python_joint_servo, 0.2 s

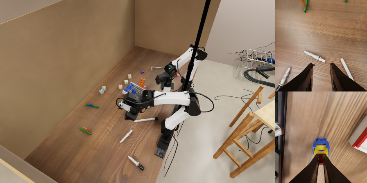R joints 50 78 47 -59 0 -59, 132 -93 83, 0 0 -100, 95 32 0, 9. L joints 20 63 57 -55 5 10, 259 330 203, 50 8 -86, 16 -99 0, 28. Camera -65 832 1046, 31 -62 -72, -90 -44 0
right.servo_j([0.870, 1.361, 0.822, -1.033, 0.002, -1.028])
right.gripper.move(0.009)
left.servo_j([0.354, 1.106, 1.003, -0.956, 0.089, 0.176])
left.gripper.move(0.028)

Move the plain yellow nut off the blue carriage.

right.servo_j([0.868, 1.329, 0.885, -1.091, 0.001, -1.029])
right.gripper.move(0.000)
left.gripper.move(0.029)
